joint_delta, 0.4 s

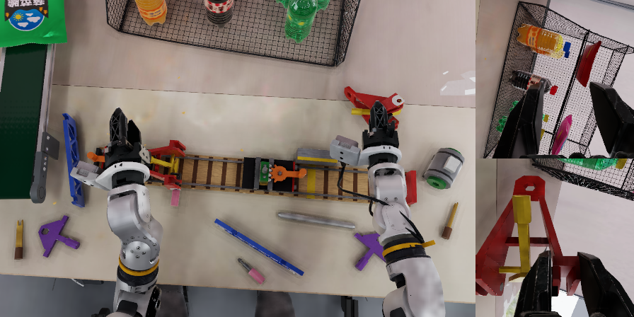R joints -40 -59 42 23 -29 10 1, 447 -284 100, 96 -6 -26, 26 18 95, 20. L joints -28 2 -3 -27 -83 -30 59, 379 169 186, 95 21 -23, 17 27 95, 36. Camera 139 -29 850, 26 1 -97, 3 -100 0

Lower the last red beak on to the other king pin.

R498500498465497532520480 L500500500500500500500501
